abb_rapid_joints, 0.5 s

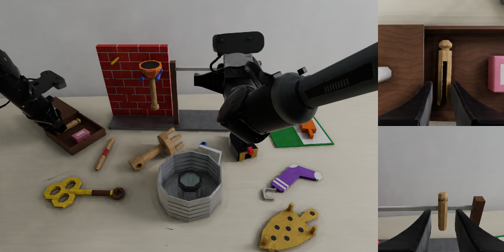R joints 35 120 -67 57 -50 -36, 509 -116 205, 98 -10 -16, -10 -100 0, 26. L joints 9 143 -116 -18 54 58, 549 338 30, 30 -19 -94, -63 -77 -4, 21. Camera 5 -20 452, 78 1 -62, 0 -100 -2
T_ROB_R: MoveAbsJ [34.5,119.8,-67.0,56.7,-50.2,-35.8], vmax, fine, tool0;
T_ROB_R: g_MoveTo 25.9;
T_ROB_L: MoveAbsJ [8.7,142.9,-116.0,-17.8,54.3,57.7], vmax, fine, tool0;
T_ROB_L: g_MoveTo 21.1;

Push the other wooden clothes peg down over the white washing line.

T_ROB_R: g_MoveTo 26.1;
T_ROB_L: MoveAbsJ [8.5,143.5,-116.6,-17.7,55.4,56.8], vmax, fine, tool0;
T_ROB_L: g_MoveTo 20.9;
